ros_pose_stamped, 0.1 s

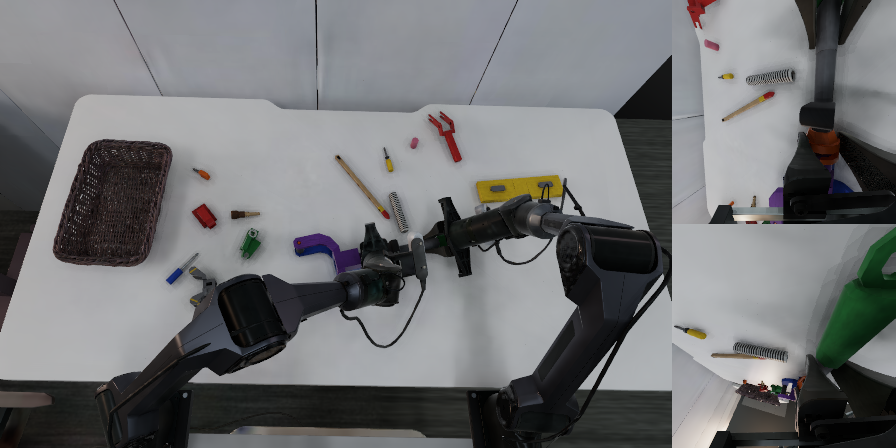R 338 -216 28, 9 55 -83, -94 -22 -25, 22. L 306 -96 34, 52 -7 -85, -84 -20 -50, 42. Camera -9 15 903, 41 -3 -91, -1 -100 3
right_pose: {position: {x: 0.3376, y: -0.2164, z: 0.0279}, orientation: {x: -0.769, y: 0.568, z: 0.132, w: 0.261}}
right_gripper: {position: 0.0218}
left_pose: {position: {x: 0.3055, y: -0.0958, z: 0.0344}, orientation: {x: -0.738, y: 0.616, z: -0.231, w: 0.148}}
left_gripper: {position: 0.0416}

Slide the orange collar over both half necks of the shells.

right_pose: {position: {x: 0.3390, y: -0.2166, z: 0.0278}, orientation: {x: -0.770, y: 0.568, z: 0.130, w: 0.261}}
right_gripper: {position: 0.0000}
left_pose: {position: {x: 0.3071, y: -0.1003, z: 0.0344}, orientation: {x: -0.736, y: 0.619, z: -0.232, w: 0.146}}
left_gripper: {position: 0.0000}
